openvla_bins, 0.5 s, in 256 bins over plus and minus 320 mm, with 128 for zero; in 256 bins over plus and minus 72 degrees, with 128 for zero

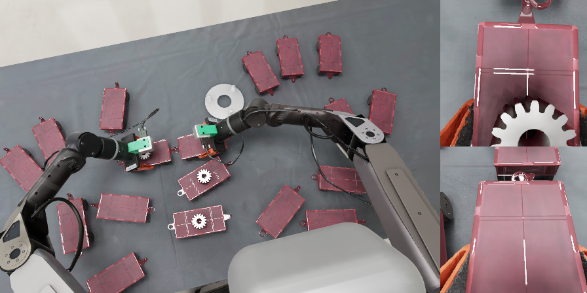R -62 -8 915, -73 38 57, -24 -92 30, 75. L -235 29 917, 49 14 86, 24 93 -29, 75. Camera 923, 0 -29 -96

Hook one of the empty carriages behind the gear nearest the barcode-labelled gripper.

128 128 128 128 128 128 159 129 128 128 128 128 128 158
